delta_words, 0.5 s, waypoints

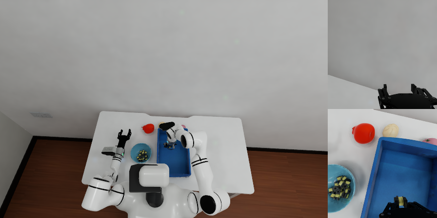R 51 1277 500, -4 99 13, 97 1 23, 15. L -264 1263 610, 15 6 99, 92 -36 -12, 62. Camera 1417, 1 84 54, 100 -1 0

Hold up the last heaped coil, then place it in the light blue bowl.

R left 38 up 113 near 1 tipnear 2 ccw 8 close 15
